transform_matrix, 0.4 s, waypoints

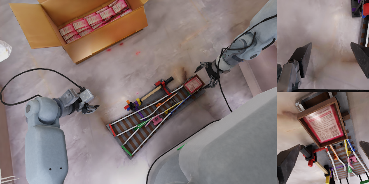R 241 -221 130, 5 41 -91, -96 28 7, 92. L 422 262 181, 5 -49 -87, -100 -7 -2, 60. Camera 151 199 1089, 21 -14 -97, -55 -84 0
right matrix: -0.285 -0.957 0.051 0.241 -0.866 0.280 0.415 -0.221 -0.411 0.074 -0.909 0.130; gripper: 0.092
left matrix: 0.047 -0.998 0.052 0.422 -0.871 -0.067 -0.488 0.262 0.490 -0.022 -0.872 0.181; gripper: 0.060

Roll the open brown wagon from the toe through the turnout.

right matrix: 0.046 -0.999 -0.024 0.243 -0.864 -0.052 0.501 -0.228 -0.501 -0.003 -0.865 0.129
left matrix: 0.046 -0.998 0.052 0.422 -0.873 -0.066 -0.484 0.263 0.486 -0.023 -0.873 0.181
